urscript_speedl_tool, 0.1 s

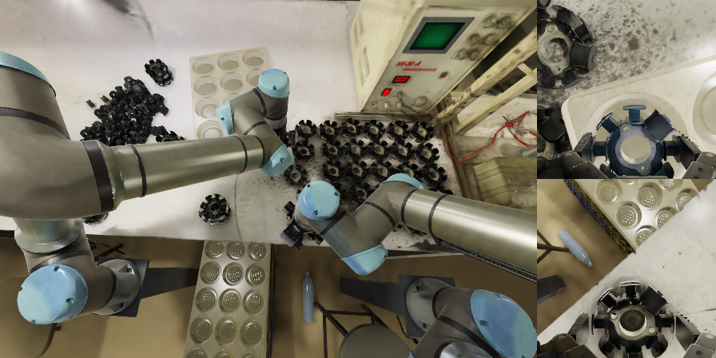R 93 719 117, -1 100 0, -71 0 70, 87. L 11 715 406, 1 100 -2, -100 1 9, 86. Camera 745, -1 93 37, 100 1 0

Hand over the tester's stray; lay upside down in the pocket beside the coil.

speedl(in_tool([0.001, -0.002, 0.015, 0.00, 0.00, 0.00]), a=5) # right
rq_move(0) # right
speedl(in_tool([0.001, -0.001, -0.003, 0.00, 0.00, 0.00]), a=5) # left
rq_move(0) # left
